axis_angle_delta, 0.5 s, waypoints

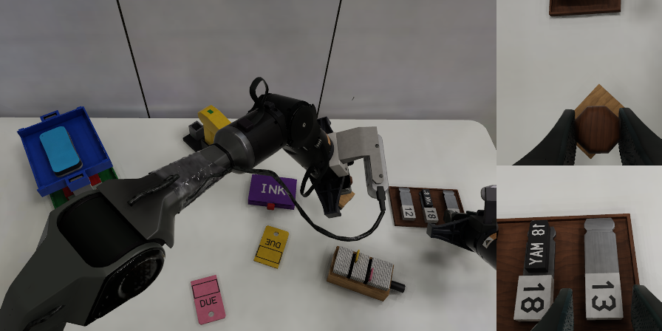R 355 -381 32, 76 -7 -65, -8 -100 1, 33. L 374 -147 130, 14 -51 -85, -98 2 -17, 24. Camera -2 20 688, 59 -1 -80, -2 -100 0

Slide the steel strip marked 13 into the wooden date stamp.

right position: 0.9 -0.1 -0.4; rotation: 0.06 -0.98 -0.21 0.5; gripper: 3.3
left position: -0.2 -0.2 0.1; rotation: 0.01 -1.00 -0.08 0.1; gripper: 0.0
